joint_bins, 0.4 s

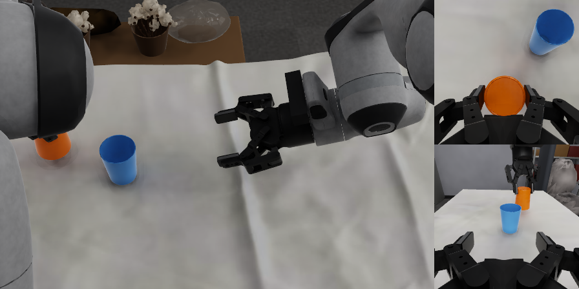R joints -1 39 5 -116 86 109 160, 544 -1 108, 3 96 -27, 100 -3 2, 85. L joints -10 35 23 -108 -49 131 78, 621 302 92, 8 -38 -92, -98 -21 0, 52. Camera -119 57 946, 61 -5 -79, -8 -100 0

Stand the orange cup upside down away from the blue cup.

126 126 125 126 123 128 130 254 130 136 126 133 127 130 129 36
